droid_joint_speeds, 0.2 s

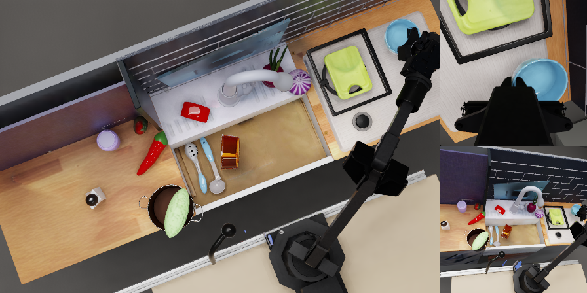R joints -51 40 -31 12 68 -130, 324 -355 73, 20 -4 -98, 95 -25 20, 6. Camera 189 117 1278, 8 -2 -100, -37 -93 -1

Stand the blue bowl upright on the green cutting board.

[0.04, -0.06, 0.09, 0.01, -0.05, -0.01, 1.00]
